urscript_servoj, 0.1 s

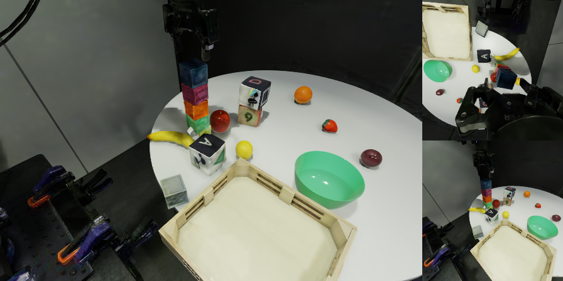R joints -3 7 -1 -119 0 126 -5, 566 -44 292, 0 0 -100, -2 100 0, 88. Camera 207 -422 474, 56 50 -66, 66 -75 -2
servoj([-0.0536, 0.1217, -0.0250, -2.0825, 0.0032, 2.2015, -0.0927])
rq_move(0)

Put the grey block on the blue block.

servoj([-0.1044, -0.0156, -0.0551, -2.3672, -0.0005, 2.3482, -0.5554])
